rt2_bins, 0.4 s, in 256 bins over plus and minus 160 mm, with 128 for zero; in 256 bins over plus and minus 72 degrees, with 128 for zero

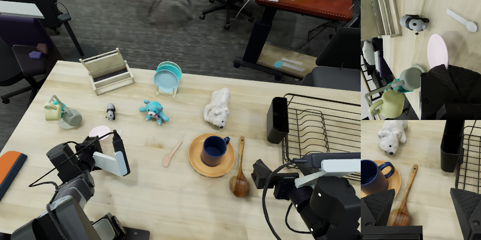R 251 -193 200, 85 16 -50, 19 -98 0, 92. L 293 395 55, 82 13 -55, -53 -16 -83, 2. Camera 11 49 758, 51 8 -86, 15 -99 0

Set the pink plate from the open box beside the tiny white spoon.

0 128 128 128 128 128 128 0 137 131 123 130 126 129 255
